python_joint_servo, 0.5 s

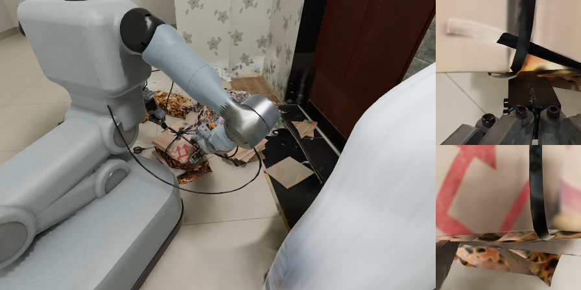R joints -89 27 2 106 4 1 -22, 234 -184 131, 30 59 -75, 95 -26 17, 96. L joints 3 -44 79 -110 -12 32 21, 308 23 168, 12 -41 -90, -92 29 -26, 0. Camera -519 -644 869, 72 33 -61, 42 -91 0
right.servo_j([-1.555, 0.474, 0.027, 1.844, 0.062, 0.015, -0.376])
right.gripper.move(0.096)
left.servo_j([0.054, -0.764, 1.372, -1.927, -0.215, 0.557, 0.365])
left.gripper.move(0.000)

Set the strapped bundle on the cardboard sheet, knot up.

right.servo_j([-1.576, 0.457, 0.032, 1.816, 0.069, 0.085, -0.357])
right.gripper.move(0.095)
left.servo_j([0.038, -0.721, 1.380, -1.927, -0.205, 0.497, 0.383])
